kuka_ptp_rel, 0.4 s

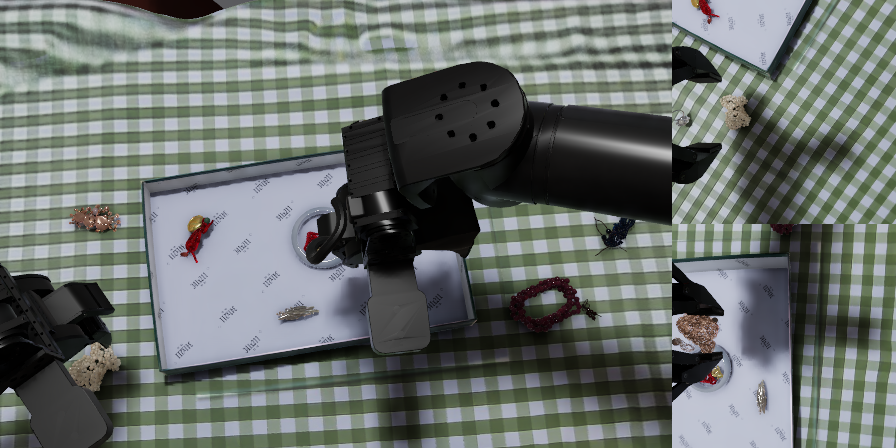R joints -68 -23 100 -86 27 -24 68, 382 -27 84, 0 0 -100, -7 100 0, 35. L joints -86 75 -125 -124 -21 -2 -60, 290 281 99, -5 -4 -100, -56 83 0, 62. Camera 158 27 904, 30 -2 -95, -6 -100 0

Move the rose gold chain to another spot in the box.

R: PTP_REL {A1 2.39, A2 -4.01, A3 2.13, A4 -1.29, A5 4.65, A6 -0.33, A7 -4.43}
R: GRIP(0.0)
L: GRIP(63.0)
